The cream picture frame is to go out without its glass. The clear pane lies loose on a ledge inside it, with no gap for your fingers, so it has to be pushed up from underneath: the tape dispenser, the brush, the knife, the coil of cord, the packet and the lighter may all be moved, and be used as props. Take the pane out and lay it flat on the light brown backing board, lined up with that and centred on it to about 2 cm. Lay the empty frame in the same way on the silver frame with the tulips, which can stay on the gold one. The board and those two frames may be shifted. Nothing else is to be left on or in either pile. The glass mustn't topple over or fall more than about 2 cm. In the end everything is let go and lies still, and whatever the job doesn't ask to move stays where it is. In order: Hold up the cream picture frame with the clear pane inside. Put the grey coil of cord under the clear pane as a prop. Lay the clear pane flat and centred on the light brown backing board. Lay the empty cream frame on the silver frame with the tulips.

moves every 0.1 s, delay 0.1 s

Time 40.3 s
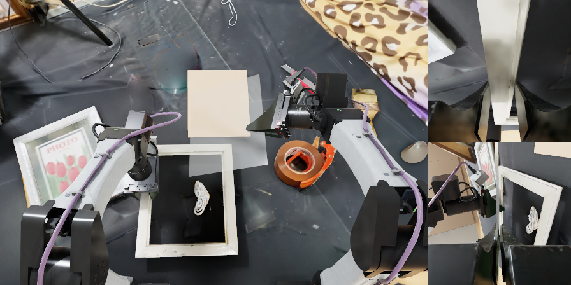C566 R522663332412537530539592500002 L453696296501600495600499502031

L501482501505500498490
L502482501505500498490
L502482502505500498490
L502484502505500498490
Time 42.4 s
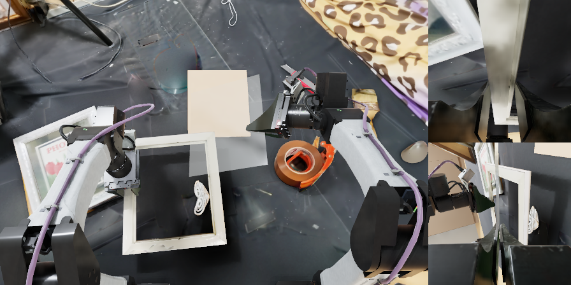C566 R522664332412537530539592500002 L440690299503600502599497510031

R500506521501500502499 L457505507498496500490
R500502520 L465505504497496500490
R499500526503500503499 L467505503497497500490
R499498533504500504499 L465505502497497500490
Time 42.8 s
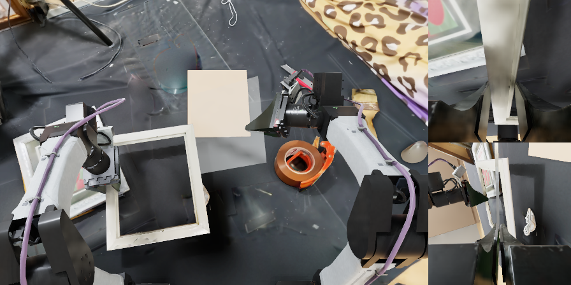C566 R522667335412538529539592497002 L430690301502600503599497516031

R499500540504500504499 L459505503497496500490
R498499532504499504499 L465505501497496500490
R498499531503499505499 L466505501496497500490
R498499532503499506499 L465505501496497500490
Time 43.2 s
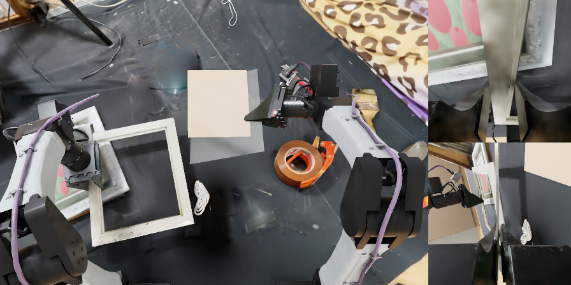C566 R522670344412537530538592498002 L418690303502600503598497522031

R497499538503499506499 L459506503496496500490
R498499531503499505499 L466506499496496500490
R498499528503499505499 L466507499496496499490
R498499527503499506499 L466506499495496499490
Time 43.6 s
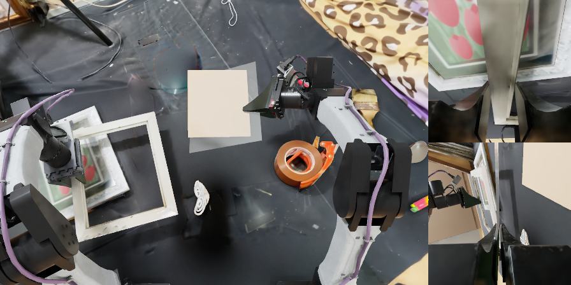C566 R521673353411535530536593498002 L406690306502600504596497527031

R497500532503498506499 L459507502496495499490
R498500527503499505499 L467508498496495499490
R498501525502499505499 L468508497495495498490
R498501524502499505499 L468507498495495498490
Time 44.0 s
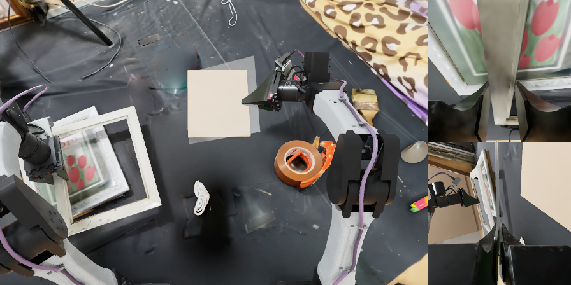C566 R521676360410533530534594498002 L394690308501600504594498533031

R498502529503498505499 L461507501495494498490
R498501523502498505499 L470509497495495498490
R498502520501499505499 L472509495495495497490
R498502517500499505499 L476509495494496497490
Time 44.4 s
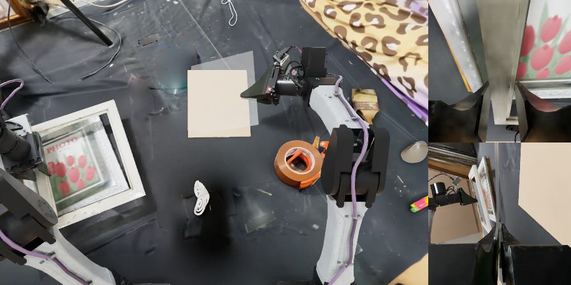C566 R521678366410530530532595499002 L382690310500600505592498539031

R498501518501499504499 L474509497495496497490
R498501517502498504499 L477510495495496497490
R498500514502498504499 L482510492494496497490
R498499511501498504499 L487510493495497497490
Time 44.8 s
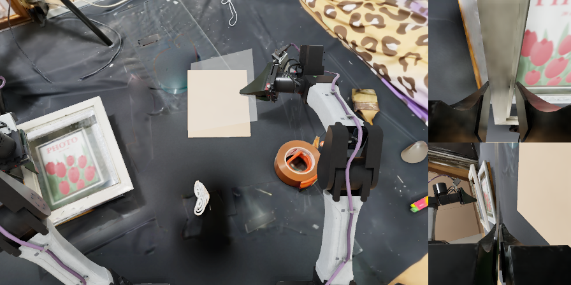C566 R521680371409529530530595500002 L373689312500600505591498542031

R498499509500499503499 L490510494495498497490
R499499508500499503499 L492511493495498497490
R499499507500499503499 L492511493495498497490
R499500506500499503499 L493512493495498497490
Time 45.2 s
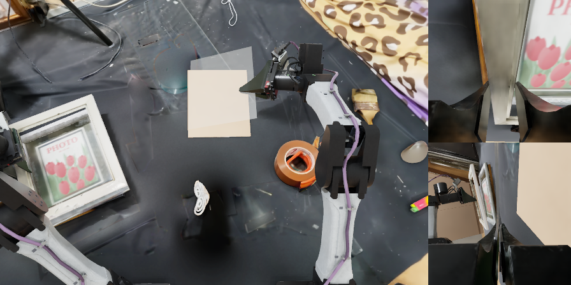C566 R521680373409528531530595500002 L370689313500600505590498544031

R498500506500499503499 L493512493495498497490
R498500506500499503499 L492512493495498497490
R498499506500499503499 L494512493495498497490
R499498505501498503499 L497512492495498497490
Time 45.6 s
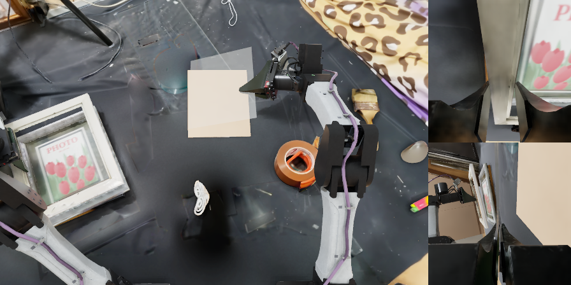C566 R520681373409528531529596499002 L367689313500600505589498545031

R499497505501498503499 L500512491495499497490
R499497504501498502499 L501512492495499497490
R499498503 L500512493496499497490
L500512493496499498490
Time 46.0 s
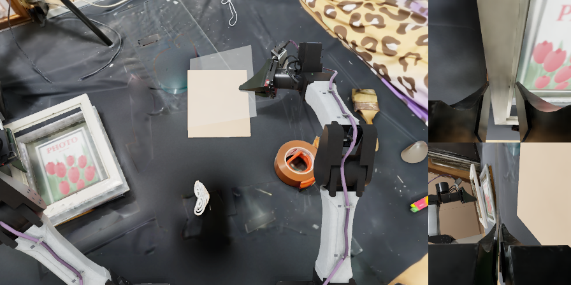C566 R520680374408526530528596501002 L367690313501600503589497545031

L500511494496499498490
L500508495497499499490
L500505496
L500502497
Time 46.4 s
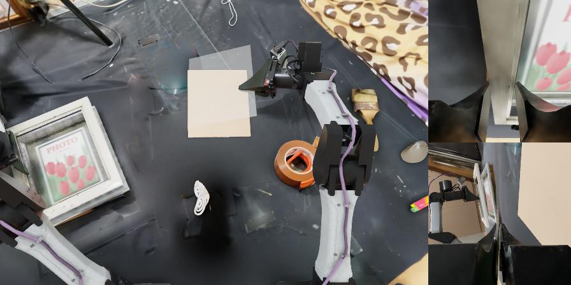C566 R520680374408526529527596500002 L367692312503600501589497546031

L500501497
L500501498
L500501498
L501501498
